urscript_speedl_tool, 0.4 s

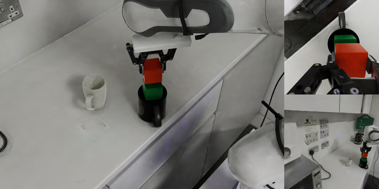R 30 658 734, 3 100 -1, -99 2 -16, 50. Camera 839, 0 72 70, 100 0 0

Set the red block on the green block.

speedl(in_tool([0.000, -0.001, 0.005, -0.01, -0.01, 0.00]), a=5)
rq_move(226)
